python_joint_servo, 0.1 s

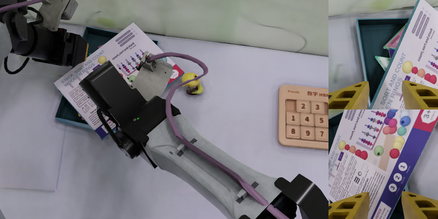R joints 50 110 78 -28 18 65, 340 92 91, 54 17 -82, -24 -91 -34, 33. L joints 10 114 83 -41 27 14, 441 226 76, 35 -41 -84, -23 -91 35, 34. Camera 56 -2 817, 35 4 -94, 11 -99 0
right.servo_j([0.865, 1.915, 1.366, -0.494, 0.308, 1.128])
right.gripper.move(0.033)
left.servo_j([0.166, 1.983, 1.441, -0.714, 0.475, 0.248])
left.gripper.move(0.034)

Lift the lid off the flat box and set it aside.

right.servo_j([0.877, 1.985, 1.456, -0.600, 0.437, 1.345])
right.gripper.move(0.034)
left.servo_j([0.166, 2.054, 1.555, -0.820, 0.569, 0.460])
